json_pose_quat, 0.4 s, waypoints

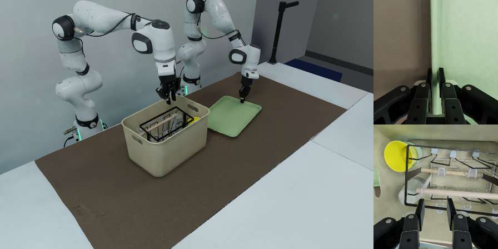R 513 -199 289, 1 11 -99, 13 -99 -11, 33. L 457 423 22, 4 -20 -98, 22 -95 20, 12. Camera 1403 -896 935, -61 55 -57, 67 75 0
{"right": {"position": [0.513, -0.199, 0.289], "rotation": [0.054, -0.997, -0.063, -0.011], "gripper": 0.033}, "left": {"position": [0.457, 0.423, 0.022], "rotation": [0.101, 0.988, 0.114, 0.008], "gripper": 0.012}}

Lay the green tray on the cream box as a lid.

{"right": {"position": [0.518, -0.016, 0.279], "rotation": [0.072, -0.995, -0.071, 0.003]}, "left": {"position": [0.435, 0.513, 0.025], "rotation": [0.091, 0.990, 0.110, 0.010], "gripper": 0.000}}
